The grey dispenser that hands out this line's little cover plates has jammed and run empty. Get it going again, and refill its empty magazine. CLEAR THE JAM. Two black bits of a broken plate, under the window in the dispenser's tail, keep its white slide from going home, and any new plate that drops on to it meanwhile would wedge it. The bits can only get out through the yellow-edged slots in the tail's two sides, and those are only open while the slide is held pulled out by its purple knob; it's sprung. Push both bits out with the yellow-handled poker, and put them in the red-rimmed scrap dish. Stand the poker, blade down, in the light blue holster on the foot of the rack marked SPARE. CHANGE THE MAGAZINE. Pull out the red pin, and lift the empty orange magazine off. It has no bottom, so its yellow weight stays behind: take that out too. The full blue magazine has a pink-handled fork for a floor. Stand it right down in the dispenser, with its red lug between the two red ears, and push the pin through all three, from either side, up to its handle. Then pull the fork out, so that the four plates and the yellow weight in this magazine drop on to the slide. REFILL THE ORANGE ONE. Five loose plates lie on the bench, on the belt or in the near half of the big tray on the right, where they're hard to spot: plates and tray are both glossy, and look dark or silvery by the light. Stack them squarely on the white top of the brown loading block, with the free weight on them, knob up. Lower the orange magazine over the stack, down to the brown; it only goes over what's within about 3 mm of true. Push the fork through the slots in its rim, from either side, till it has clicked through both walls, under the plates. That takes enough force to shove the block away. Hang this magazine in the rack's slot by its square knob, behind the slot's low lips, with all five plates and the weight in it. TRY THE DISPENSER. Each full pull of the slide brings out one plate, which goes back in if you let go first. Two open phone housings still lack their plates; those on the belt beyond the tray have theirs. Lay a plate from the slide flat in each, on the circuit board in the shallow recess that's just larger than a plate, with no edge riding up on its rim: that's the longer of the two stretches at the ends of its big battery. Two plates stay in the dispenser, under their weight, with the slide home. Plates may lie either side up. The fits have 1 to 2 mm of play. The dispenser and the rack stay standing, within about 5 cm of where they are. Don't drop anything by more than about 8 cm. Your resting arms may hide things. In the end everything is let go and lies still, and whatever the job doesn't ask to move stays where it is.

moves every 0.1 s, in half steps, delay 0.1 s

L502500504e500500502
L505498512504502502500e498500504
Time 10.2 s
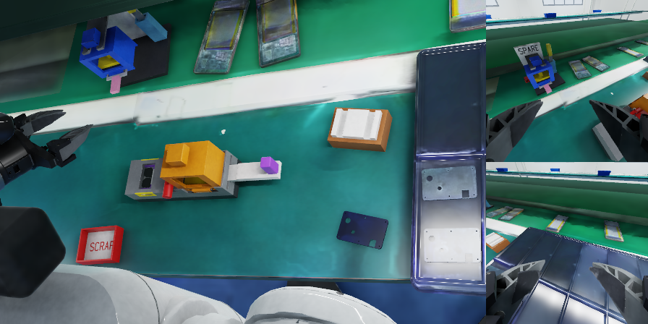C555 R533673334483559579598501520079e493656229 L334669372543557570584502446079e337659259

L512498525506502501500e499500510
L519496538510502503500e497502514
L528492550514504505500e496502520
L535490559516506505500e494502525
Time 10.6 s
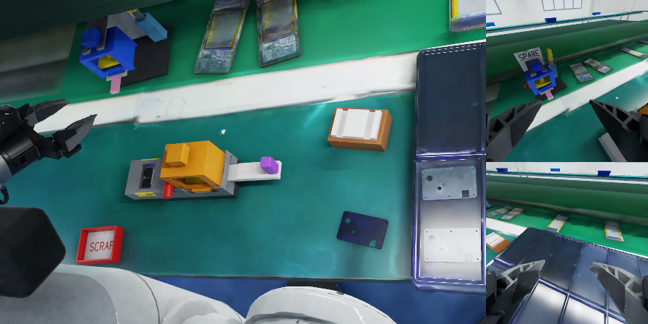C555 R533673334483559579598501520079e493656229 L336668378543554573584507446079e337659261

L542486569518506502500e493500531
L549482574522506502500e493500533
L557478577524504502500e493500533
L563474579526502500500e493498537
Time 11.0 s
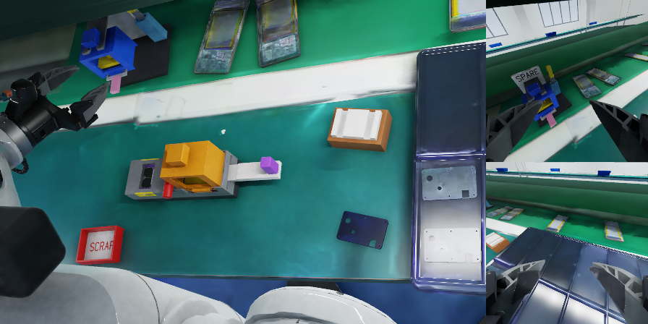C555 R533673334483559579598501520079e493656229 L346664394543541580582519446079e336659268

L569468580528502498500e493498539
L571466578528502496500e492496543
L573462576528500496500e492494545
L570462570526496494500e492492545
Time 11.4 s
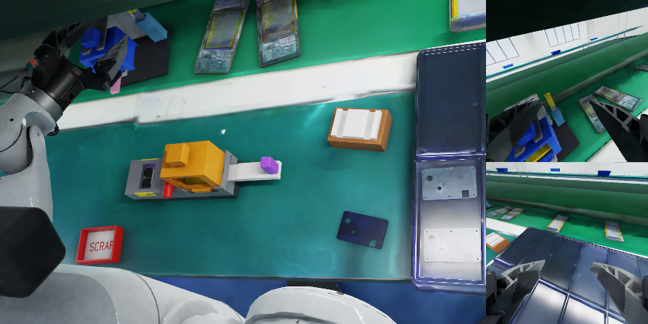C555 R533673334483559579598501520079e493656229 L357658408544525586583527451079e334658274

L570462564525496490500e492490543
L563466557525494488500e492490543
L555472549521490486500e492488541
L548478542519488486500e490486541
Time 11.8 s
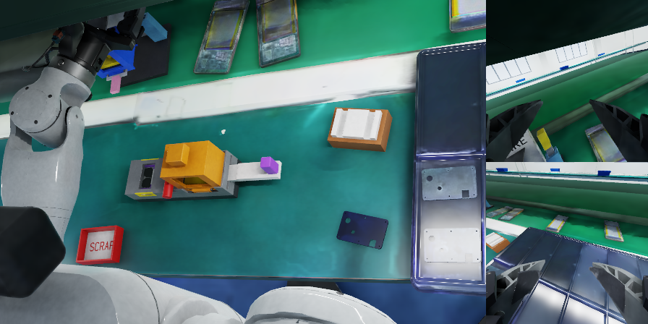C555 R533673334483559579598501520079e493656229 L369649421539505592588528461079e333657283

L539484537517488486500e490484541
L527494532513486485500e491484539
L512500527511482485500e491484537
L502508522509480485500e491482535
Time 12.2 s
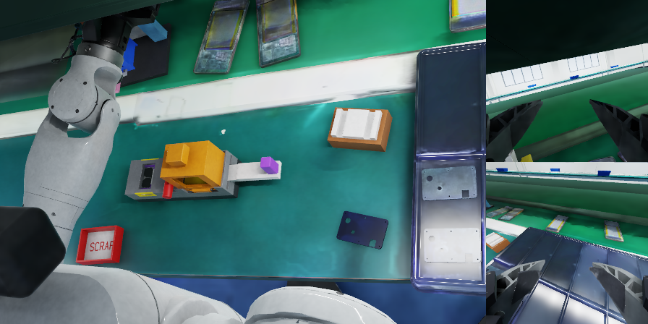C555 R533673334483559579598501520079e493656229 L374646429527489596595521475079e331654290

L491516515507480485500e491482533
L481524510505478488500e491482529
L470528507503478490500e490482527
L466530503501478490500e492482525
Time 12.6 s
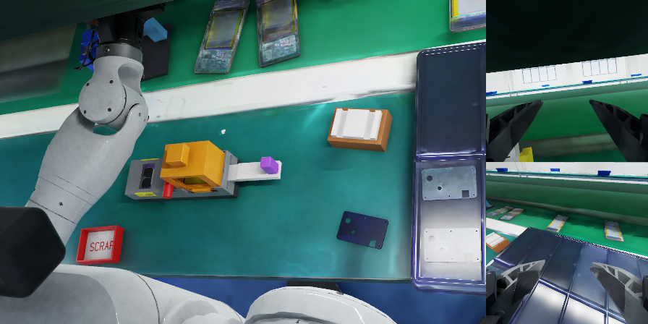C555 R533673334483559579598501520079e493656229 L370649432509482598599511493079e329650296

L460530500501476490500e492482523
L460532498501478492500e494484521
L457530496499480494500e493486517
L457528494500482496500e493486513
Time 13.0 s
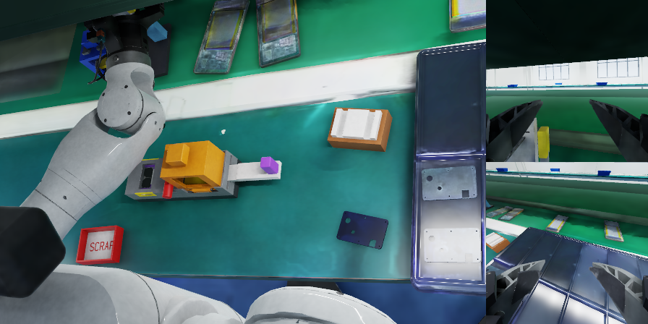C555 R533673334483559579598501520079e493656229 L361655431491482598599503510079e327647301

L461522493500486496500e493488511
L467518493498488496500e495490508
L475512494500490498500e497492506
L488506497e499496506
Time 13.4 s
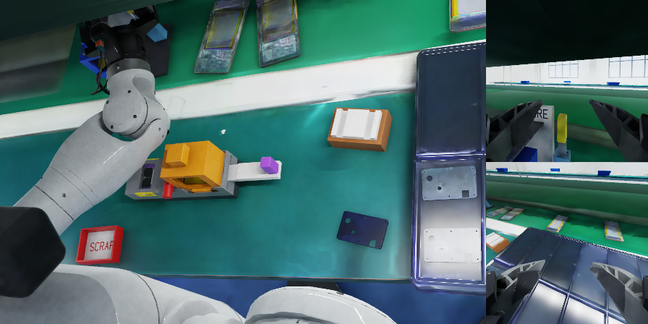C555 R533673334483559579598501520079e493656229 L353659430480483596598500520079e326645302

L494502501e500498502
L496498500
hold
hold
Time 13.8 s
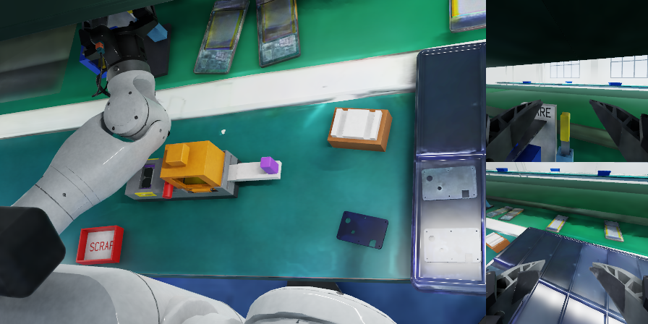C555 R533673334483559579598501520079e493656229 L352660429479482596598500521079e326645303

hold
R496498504e500500500
R484494520506494499500e502500504
R463484541512488497500e505500508
R445478559516484497500e507502511
R424466575522480498500e509502515
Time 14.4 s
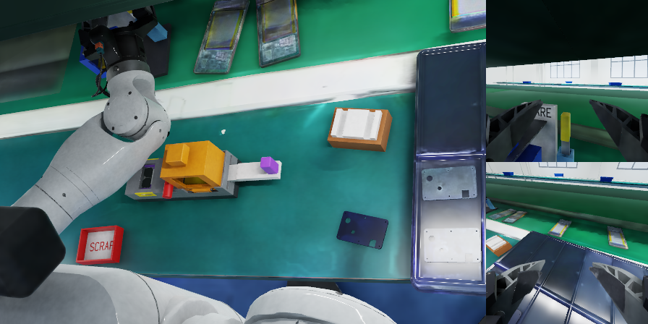C555 R527670341479553582597498526079e494656230 L352660429479482596598500521079e326645303

R403456585528476500500e512502519
R383446591532474503500e514502521
R367438588537474507500e514502525
R353428581537474513500e514500525
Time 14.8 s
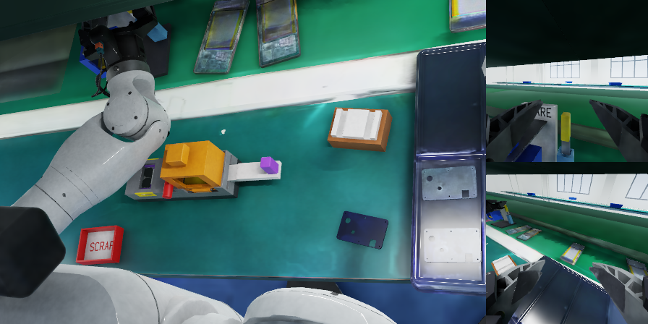C555 R505659359464532588591492540079e496656234 L352660429479482596598500521079e326645303

R342420570538474519500e516500527
R338412556536476527500e517498529
R339412538533480535500e516498527
R345414524526484542500e516496527
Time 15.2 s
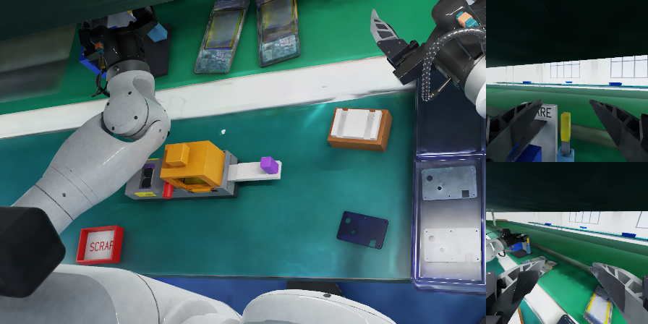C555 R474640372449499586586497551079e499656239 L352660429479482596598500521079e326645303

R356424511518484547500e517496529
R374438501510488549500e517496529
R391458496499492552500e516494527
R403480490489492553500e518494524
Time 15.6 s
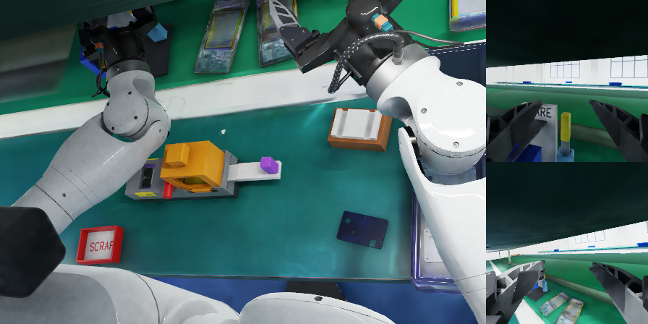C555 R452628373448475582580520557079e502656244 L352660429479482596598500521079e326645303

R417504489478494552500e516492525
R427528490468498549500e516492523
R434550486462500544500e514492521
R440568481459500538500e514492517
